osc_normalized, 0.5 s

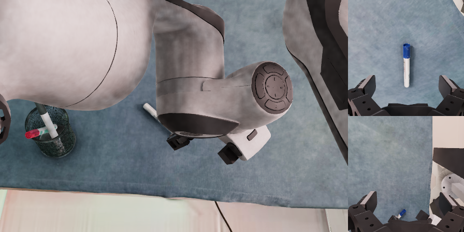R 333 -247 321, 2 0 -100, -100 -2 -2, 85. L 337 -34 114, 25 32 -91, -79 62 1, 85. Camera -55 -50 916, 45 6 -89, 13 -99 0

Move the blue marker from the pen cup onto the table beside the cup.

done
